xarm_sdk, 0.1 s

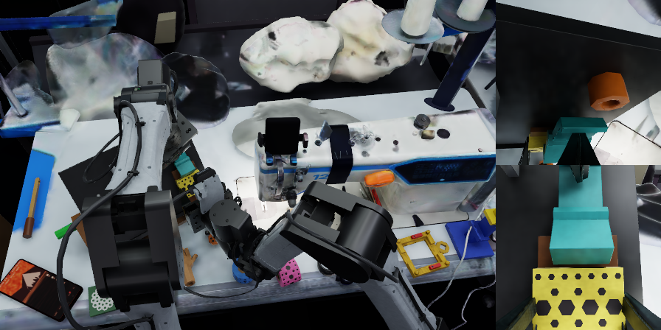R 391 167 72, 89 44 -15, 45 -89 0, 54. L 435 191 152, 36 -7 -93, 55 -79 27, 0. Camera -95 109 820, 58 -7 -81, -13 -99 0
right.set_servo_cartesian([391.3, 167.1, 72.2, -179.7, -81.6, 26.3])
right.set_gripper_position(468)
left.set_servo_cartesian([435.0, 191.1, 151.5, 163.6, -14.0, 38.7])
left.set_gripper_position(0)

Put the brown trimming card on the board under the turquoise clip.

right.set_servo_cartesian([388.2, 164.3, 67.5, -180.6, -81.5, 26.9])
right.set_gripper_position(359)
left.set_servo_cartesian([435.1, 191.2, 151.5, 163.6, -14.1, 38.7])
